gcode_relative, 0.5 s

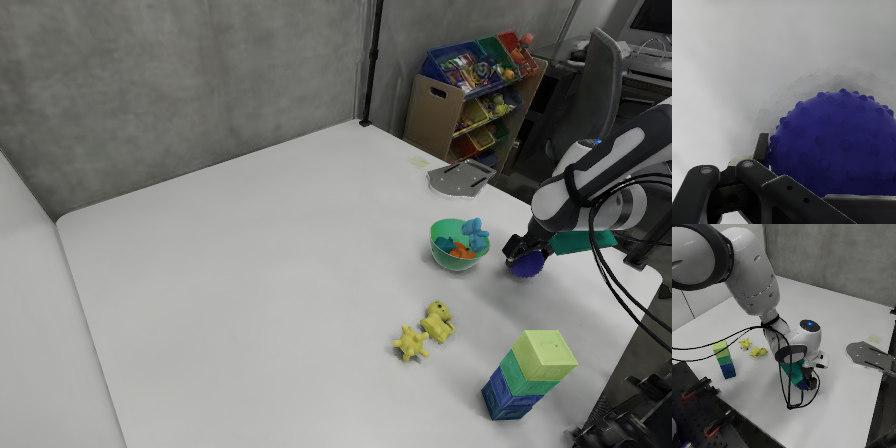R 536 -170 33, 0 0 -100, 29 96 0, 88. Camera 281 543 655, 65 -38 -67, -47 -88 4

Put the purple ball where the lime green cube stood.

G91 G1 X0.0 Y-0.5 Z0.1 A0.0 B0.4 C0.1 S38.1
